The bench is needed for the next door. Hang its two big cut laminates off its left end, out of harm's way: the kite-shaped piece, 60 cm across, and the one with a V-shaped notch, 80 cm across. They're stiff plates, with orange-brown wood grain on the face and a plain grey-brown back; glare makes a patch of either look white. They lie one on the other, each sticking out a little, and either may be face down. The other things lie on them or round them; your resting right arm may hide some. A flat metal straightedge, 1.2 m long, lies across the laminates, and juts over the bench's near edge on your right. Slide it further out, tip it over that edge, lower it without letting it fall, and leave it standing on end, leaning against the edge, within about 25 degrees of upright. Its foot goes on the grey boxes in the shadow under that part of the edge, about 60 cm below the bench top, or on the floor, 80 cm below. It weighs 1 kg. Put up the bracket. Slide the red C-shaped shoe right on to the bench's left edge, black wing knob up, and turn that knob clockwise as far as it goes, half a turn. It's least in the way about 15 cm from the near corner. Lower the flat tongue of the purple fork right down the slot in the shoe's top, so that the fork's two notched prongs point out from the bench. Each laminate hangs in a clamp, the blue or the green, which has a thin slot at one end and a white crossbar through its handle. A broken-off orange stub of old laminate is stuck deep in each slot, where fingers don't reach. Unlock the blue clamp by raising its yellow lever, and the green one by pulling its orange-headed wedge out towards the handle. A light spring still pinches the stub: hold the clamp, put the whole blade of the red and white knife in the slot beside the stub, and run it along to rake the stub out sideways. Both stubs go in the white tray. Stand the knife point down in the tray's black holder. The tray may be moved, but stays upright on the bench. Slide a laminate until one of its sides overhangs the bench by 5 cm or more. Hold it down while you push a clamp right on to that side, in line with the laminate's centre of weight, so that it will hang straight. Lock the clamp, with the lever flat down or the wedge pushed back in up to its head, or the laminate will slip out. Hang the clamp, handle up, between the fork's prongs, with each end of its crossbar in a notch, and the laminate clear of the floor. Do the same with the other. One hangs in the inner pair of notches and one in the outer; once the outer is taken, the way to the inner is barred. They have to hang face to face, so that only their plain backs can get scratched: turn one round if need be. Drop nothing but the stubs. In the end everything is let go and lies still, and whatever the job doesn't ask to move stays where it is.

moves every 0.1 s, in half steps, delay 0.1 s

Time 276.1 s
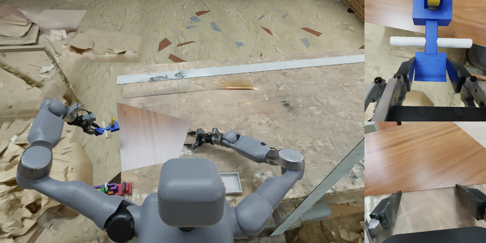C555 R511783415414544524526500597087e627704337 L386752409543588519541500409046e381663312

R478500520500496500500
R477500518
R480500519500496500500e479514517
R480500519500494500500
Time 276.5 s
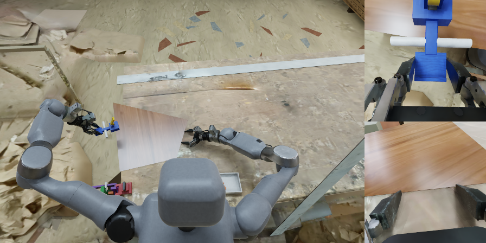C555 R507783419413545521523500597087e623705342 L386752409543588519541500409046e381663312

R480500521500494500500
R480500519500494500500
R480500521
R480500521500496500500
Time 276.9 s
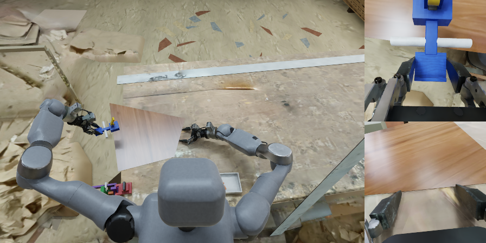C555 R503783423412544518520500598087e618707346 L386752409543588519541500409046e381663312

R480500521500494500500
R481500523500494500500
R481500523500494500500
R481500523502494499500
